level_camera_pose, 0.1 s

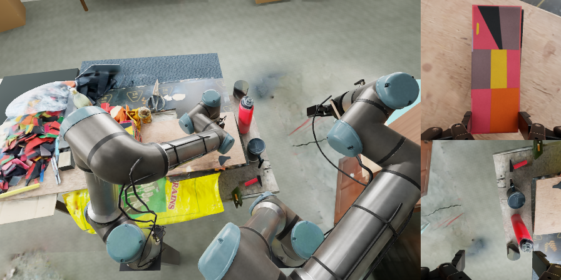R 382 622 461, -1 89 46, -100 -1 0, 88. L 2 981 579, 0 100 -1, 87 1 50, 63. Camera 1046, 0 86 50, 100 0 0
R596656365499589546400499500088 L500745395500600499587501550063

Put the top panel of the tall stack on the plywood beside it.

L501744395500600500587501550057
